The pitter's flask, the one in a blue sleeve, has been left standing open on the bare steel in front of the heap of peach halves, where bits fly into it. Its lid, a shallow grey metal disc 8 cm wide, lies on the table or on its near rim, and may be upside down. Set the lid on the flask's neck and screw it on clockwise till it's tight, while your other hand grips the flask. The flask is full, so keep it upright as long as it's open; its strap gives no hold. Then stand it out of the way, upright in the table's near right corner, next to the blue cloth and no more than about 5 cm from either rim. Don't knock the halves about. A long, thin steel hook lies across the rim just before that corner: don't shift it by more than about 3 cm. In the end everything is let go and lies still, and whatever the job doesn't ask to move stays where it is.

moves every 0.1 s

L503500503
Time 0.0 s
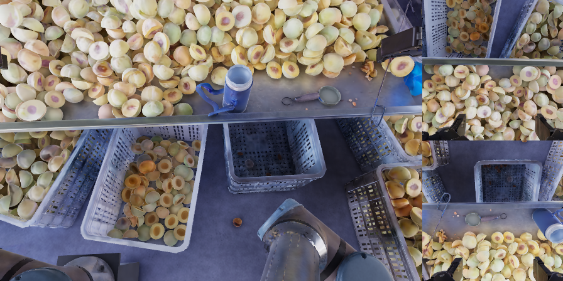C566 R593591333498588547400499497088 L410592328498588547400500495088

L510498513500502500500
L522497529500504500500
L538495548499507500500
L557496567499510500500
L578499584499513500500
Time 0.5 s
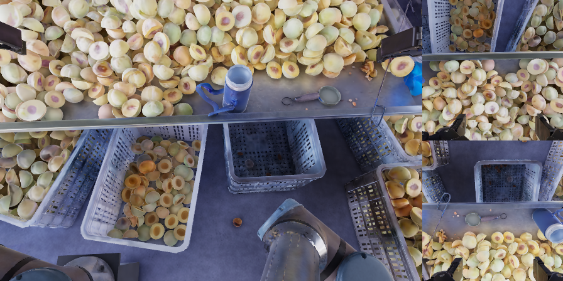C566 R593591333498588547400499497088 L418591338500589546400500500088

L600505598498515500500
L583506578499512500500
L601514584498514500500
L620524588498515500500
L600522570499513500500
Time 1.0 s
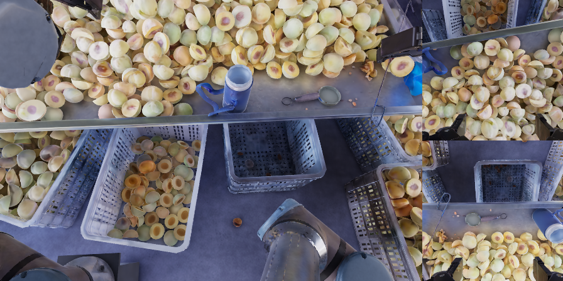C566 R593591333498588547400499497088 L447594363507590544401500515088

L624533575499515500500
L594527553499511500500
L621541558499513500500
L594533542499510500500
L624549547499513500500
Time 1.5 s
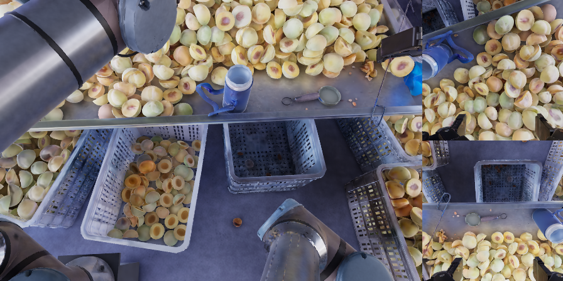C566 R593591333498588547400499497088 L480604381512590541404500528088

L596539534499510500500
L626557535499513500500
L598546525499510500500
L626564523499513501500
L597551516499510501500
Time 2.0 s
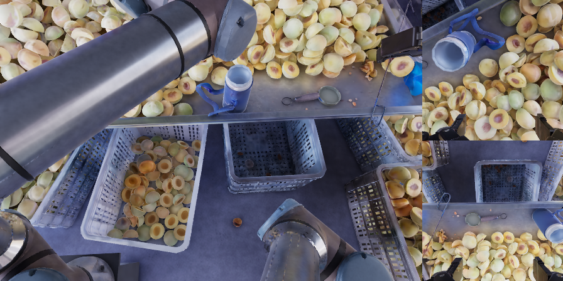C566 R593591333498588547400499497088 L513619390516591539408500539088

L622569512499512501500
L593554507499509501500
L614572501499511500500
L586556498499509500500
L604571492499511500500
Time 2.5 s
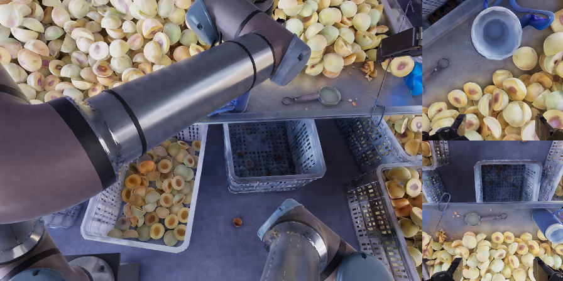C566 R593591333498588547400499497088 L544638392520591536413500549088

L612582484499512501500
L591568485499510501500
L593573480499510501500
L585570477499509501500
L577566477499508500500
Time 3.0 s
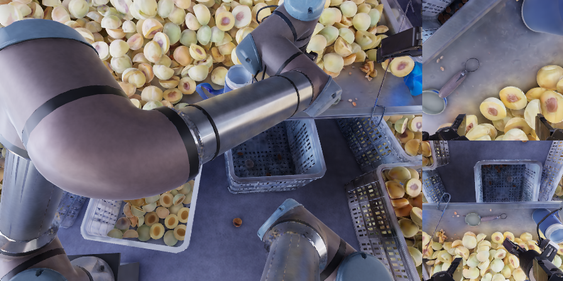C566 R593591333498588547400499497088 L572660387522592532418500558088

L561553480499507500500
L541536486500504500500
L525522491
L513511495
L507506498
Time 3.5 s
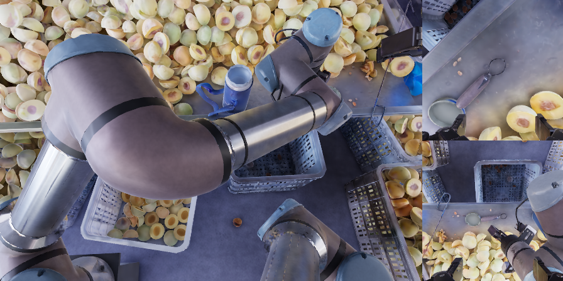C566 R593591333498588547400499497088 L584670382524592531421500561088

L504502499
L502501499
hold
hold
hold
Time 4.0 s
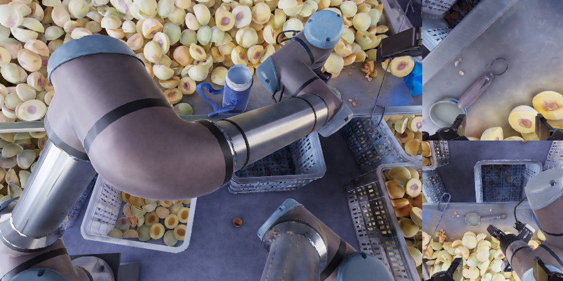C566 R593591333498588547400499497088 L585671382524592531421500561088

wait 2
L503501501499501500500
L511503502498501501500
L524507503497502502500
L538511504496502503500
L550515502495503504500
L558520500494504505500
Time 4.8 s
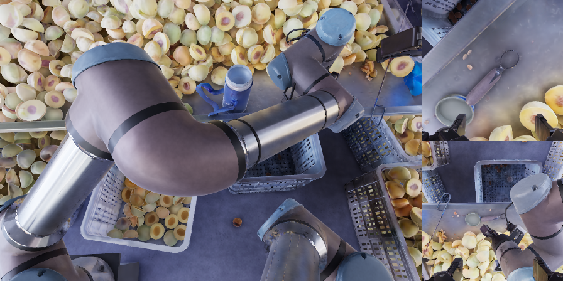C566 R593591333498588547400499497088 L593673383522593528422500563088

L561523497493504506500
L559525494492504506500
L554526490492504506500
L547525488493503506500
L537522488494503505500
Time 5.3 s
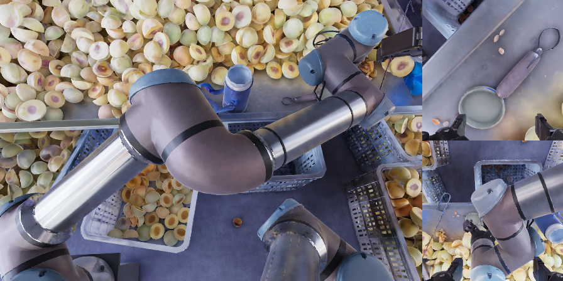C566 R593591333498588547400499497088 L610680381517596520425500566088

L527517489496502504500
L517511492497501502500
L509506495
L505503497
L502502499
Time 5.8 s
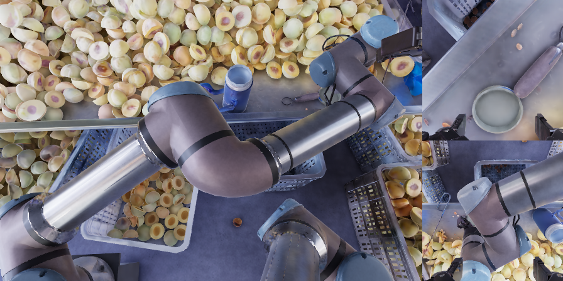C566 R593591333498588547400499497088 L616684379515597517426500567088

hold
hold
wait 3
L501505501
L503511502
L504516503
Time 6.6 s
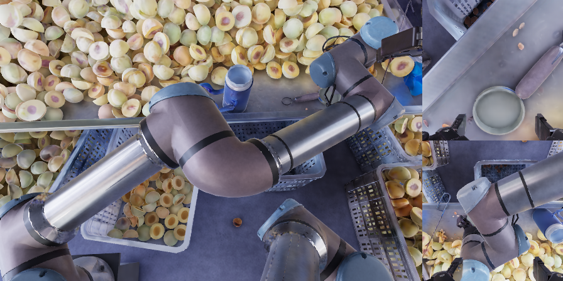C566 R593591333498588547400499497088 L616685379515597517426500567088

L505516503
L504519503
L503520502
L501518501
L501516501
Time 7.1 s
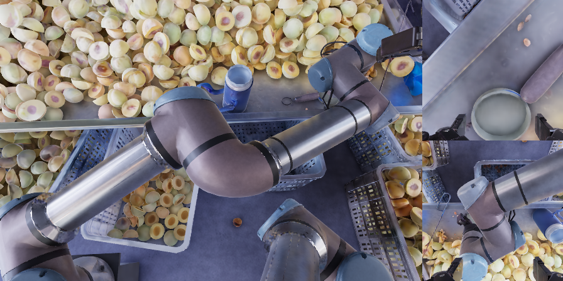C566 R593591333498588547400499497088 L617690379515597517426500567088

L500514501
L499512500
L499510500
L499507500
L500505500
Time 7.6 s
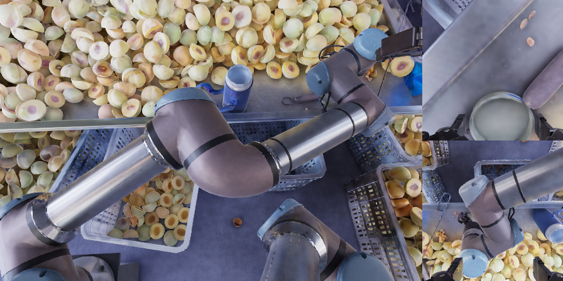C566 R593591333498588547400499497088 L617693379515597517426500567088

L500503500500500500460
L500502500500500500460
L500501500500500500460
hold
L499499500500500501460
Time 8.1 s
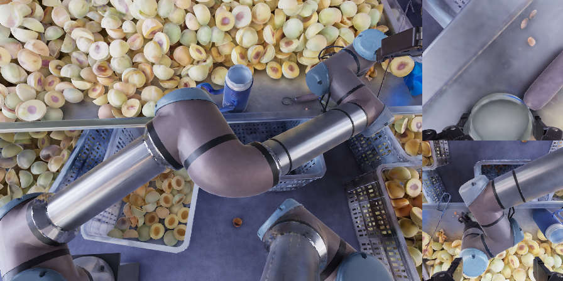C566 R593591333498588547400499497088 L617694379515597517426500567079

L499498500500500501460
L500492500500500501460
L501486500
L502482500
L503478499
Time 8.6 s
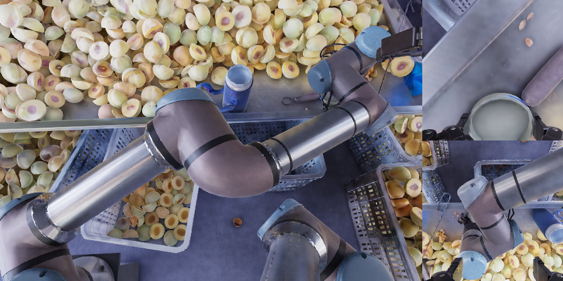C566 R593591333498588547400499497088 L617692379514598516426500567079

L503478499
L501477498
L498476497
L496474496
L495472496
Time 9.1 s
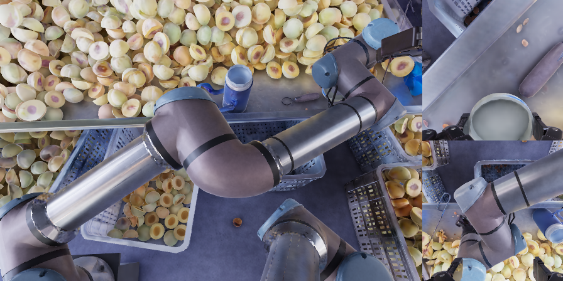C566 R593591333498588547400499497088 L617685379514598516426500567079

L493474495
L493474495
L493474494
L493474494
L495479495
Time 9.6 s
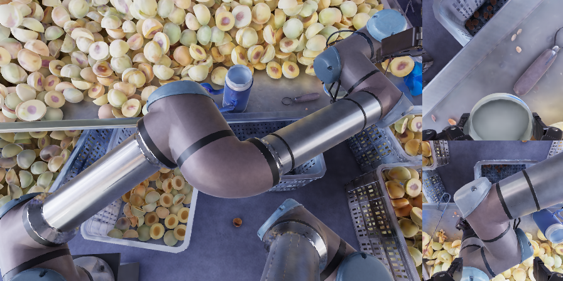C566 R593591333498588547400499497088 L615678377514598516426500567079

L496485497
L498490498
L499493499
L499495499
L499496500
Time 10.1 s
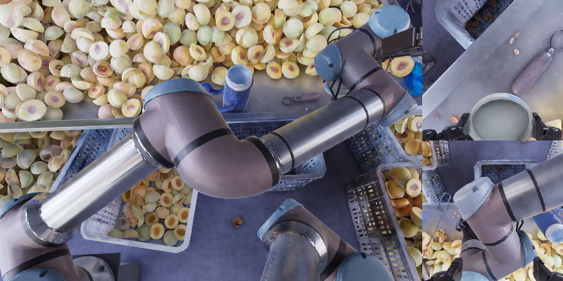C566 R593591333498588547400499497088 L615676376514598516426500567079

L500497500
L500498500
hold
hold
hold
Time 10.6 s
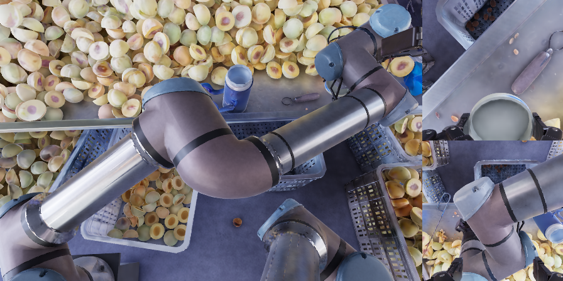C566 R593591333498588547400499497088 L615675376514598517426500567079

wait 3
L500499502501499498490
L500497504501497497490
L500494507502495494490
L500490510503493492490
L498486513505490490490
L497483515505488488490
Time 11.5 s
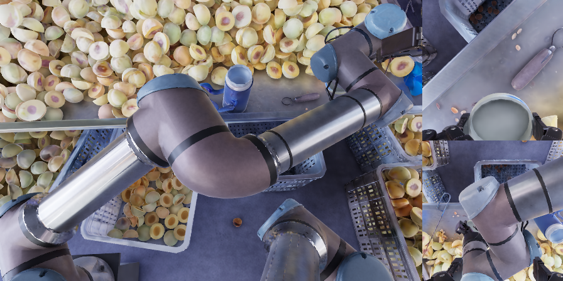C566 R593591333498588547400499497088 L615673378520596520422503563079

L494479516506486486490
L491476517507484484490
L488473517507482481490
L483469517507481479490
L478466516507479477490
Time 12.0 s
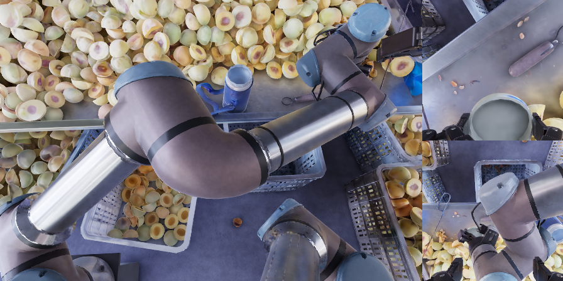C566 R593591333498588547400499497088 L613666383532590531414513549079

L472463514507479475490
L466460511506478473490
L459457508506477472490
L452454504505477470490
L444452500505477469490
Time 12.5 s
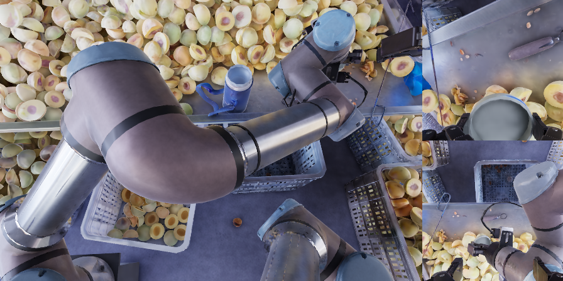C566 R593591333498588547400499497088 L603654386546576545412536530079

L437450495505478467490
L430449490504478466490
L424448486503479465490
L418448481503480464490
L412448476502481464490
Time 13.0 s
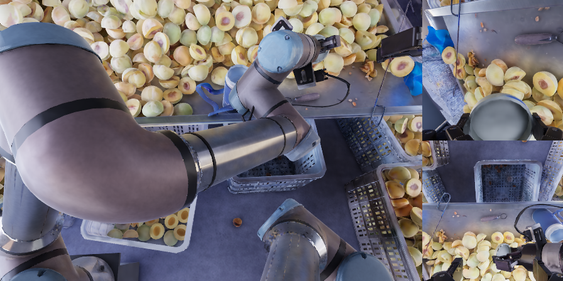C566 R593591333498588547400499497088 L585640384557558558423562515079

L408449472502483464490
L405450468502484464490
L403451464501485465490
L402453462501487466490
L402456459501488467490
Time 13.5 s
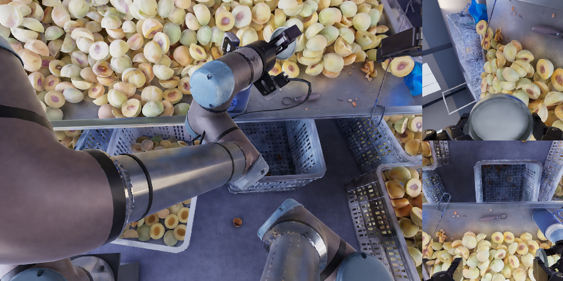C566 R593591333498588547400499497088 L554624374564532570452588504079

L403459458501490468490
L407462458500491470490
L411466459500492472490
L417469461500493474490
L425473463500494477490
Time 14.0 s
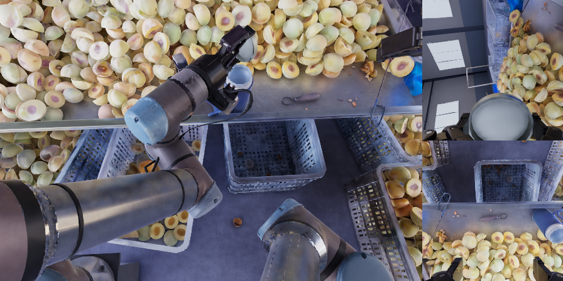C566 R593591333498588547400499497088 L527612363564512576481598500079

L433477467500496480490
L443481471500497483490
L455486477500498486490
L467490483501498490490
L479494490500499494490
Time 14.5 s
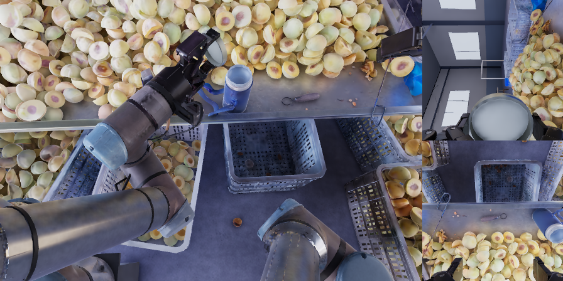C566 R593591333498588547400499497088 L511607355562502578498600500079

L488497494500499497490
L493498497
L496499499
L498500500
hold
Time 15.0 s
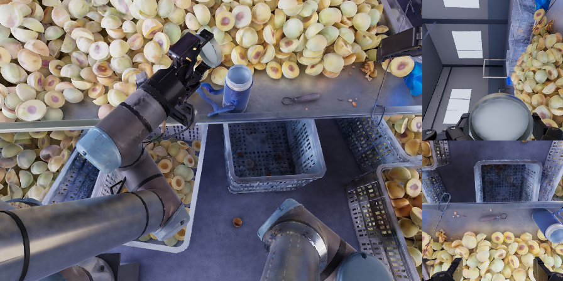C566 R593591333498588547400499497088 L509606354562501579500600500079

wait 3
R499500500
R498501501499497500500
R495503503498494501500
R491505505496489502500
R486507507495484503500
R482509508493480504500
R478510509492475505500
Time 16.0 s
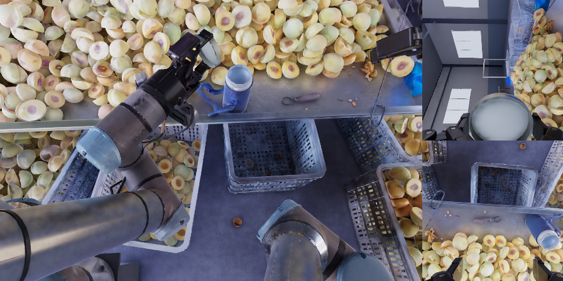C566 R590593335491590543401497485088 L508606354562501579500600500079

R473512510492471506500
R469512511492467507500
R465513512492464509500
R462513512492461511500
R459513512492458513500
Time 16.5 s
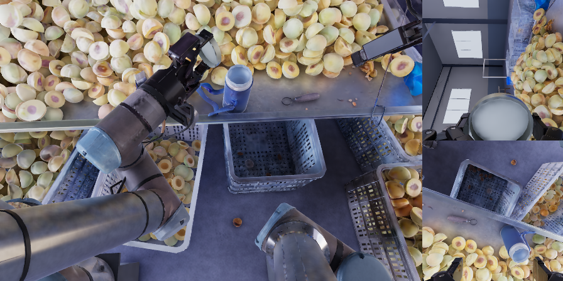C566 R581596338471591528413486453088 L508606354562501579500600500079

R456512512493456515500
R453511511494455517500
R451510511496454520500
R450509510497454522500
R448508510498454525500
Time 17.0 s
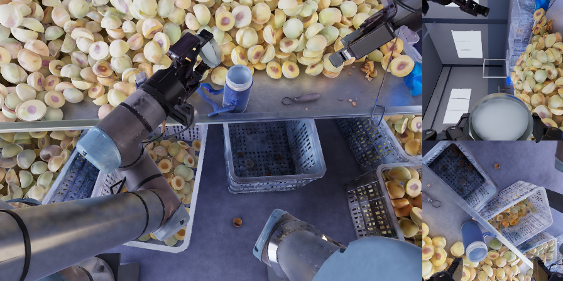C566 R567600342447585503447470421088 L508606354562501579500600500079

R447506510499455527500
R447505510500457529500
R447504511501459530500
R447503511501461532500
R448502512502464533500
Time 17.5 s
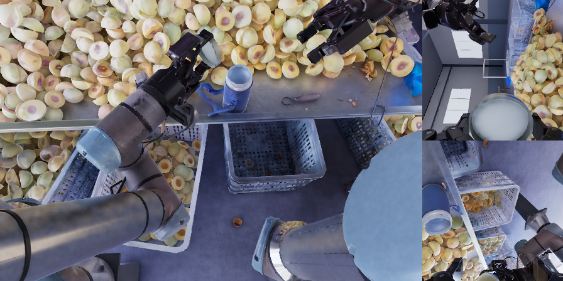C566 R551602345429566474498462408088 L508606354562501579500600500079

R448502512502467534500
R449502513502470534500
R450503513502474534500
R451503514502477534500
R453504514501480533500
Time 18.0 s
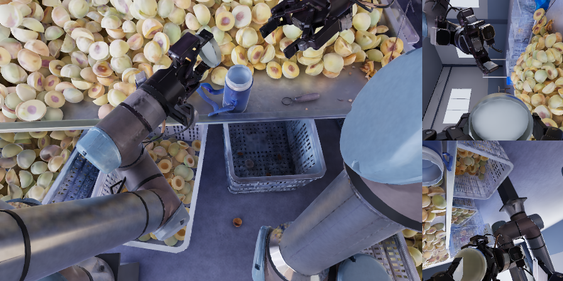C566 R536602349422540452539471412088 L508606354562501579500600500079

R455504515501483532500
R457505515501486530500
R459506514501489528500
R462507514500491525500
R465507513500493523500
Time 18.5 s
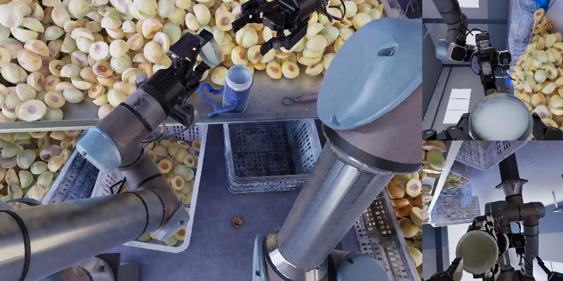C566 R523604353421516441558487419088 L508606354562501579500600500079

R468507512500495520500
R472507510500496517500
R476506509500497514500
R481505507500498511500
R486504505500499508500
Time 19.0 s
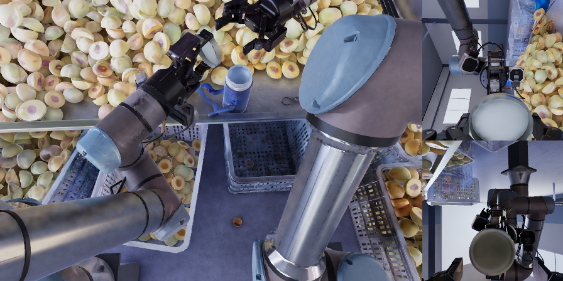C566 R516606356422504438562497422088 L508606354562501579500600500079

R491503503500499505500
R495502502500500503500
R497501501
hold
hold
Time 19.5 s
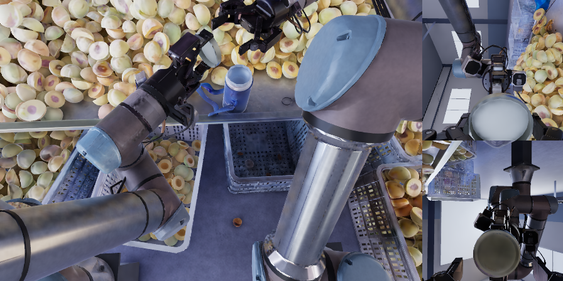C566 R514606357422500437563500422088 L508606354562501579500600500079

hold
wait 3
R497500497
R493500494
R490500492
R489499490
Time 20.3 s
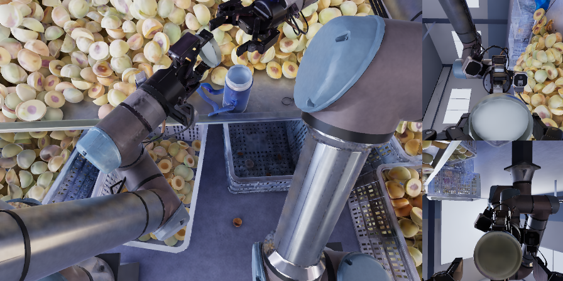C566 R512607356422500438562500422088 L508606354562501579500600500079

R489498490
R489499490
R490499491
R492499492
R493499493
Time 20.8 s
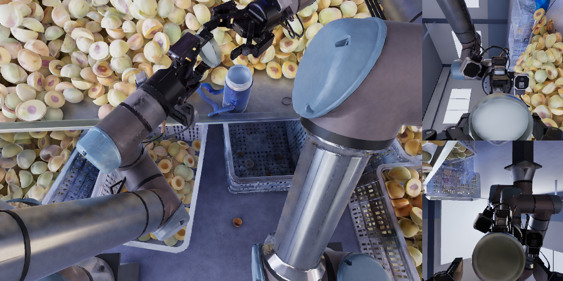C566 R509606354422500438562500422088 L508606354562501579500600500079

R493499494
R494499494
R494499494
R495499494
R495499495
